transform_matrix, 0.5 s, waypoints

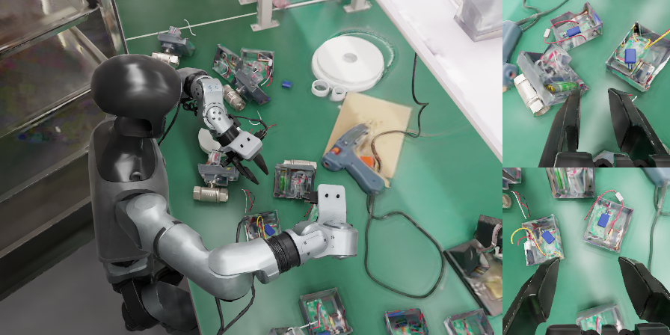R 320 -176 132, 10 58 -81, 94 -32 -12, 59. L 253 3 92, 45 -58 -68, -87 -47 -17, 25. Camera 74 -572 972, 15 56 -82, 96 -27 0
right matrix: 0.325 0.941 0.095 0.320 0.753 -0.319 0.575 -0.176 0.571 -0.115 -0.813 0.132; gripper: 0.059
left matrix: 0.220 -0.867 0.447 0.253 -0.670 -0.467 -0.577 0.003 0.709 -0.173 -0.683 0.092; gripper: 0.025

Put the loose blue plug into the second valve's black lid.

right matrix: 0.327 0.940 0.094 0.319 0.753 -0.319 0.575 -0.177 0.571 -0.117 -0.813 0.132; gripper: 0.060
left matrix: 0.165 -0.814 0.558 0.265 -0.716 -0.488 -0.500 0.047 0.679 -0.316 -0.663 0.113; gripper: 0.024
